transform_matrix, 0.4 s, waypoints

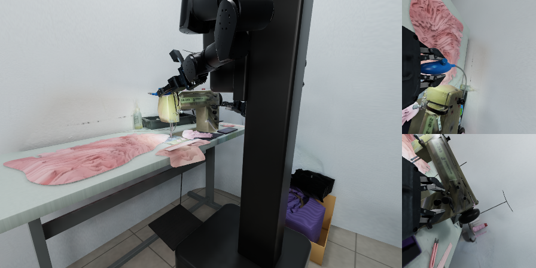R 126 -211 172, 100 -6 0, -6 -90 -43, 49. L 201 217 260, 88 18 -44, 20 -98 1, 37. Camera -513 804 298, 61 -75 -25, -77 -64 0
right matrix: -0.026 -0.056 0.998 0.126 -0.433 -0.900 -0.061 -0.211 0.901 -0.433 -0.001 0.172; gripper: 0.049
left matrix: 0.434 0.204 0.878 0.201 0.100 -0.979 0.178 0.217 0.896 0.010 -0.445 0.260; gripper: 0.037

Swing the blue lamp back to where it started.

right matrix: -0.028 -0.050 0.998 0.126 -0.433 -0.900 -0.057 -0.210 0.901 -0.433 0.003 0.172; gripper: 0.050
left matrix: 0.433 0.206 0.878 0.201 0.100 -0.979 0.180 0.217 0.896 0.010 -0.444 0.260; gripper: 0.027
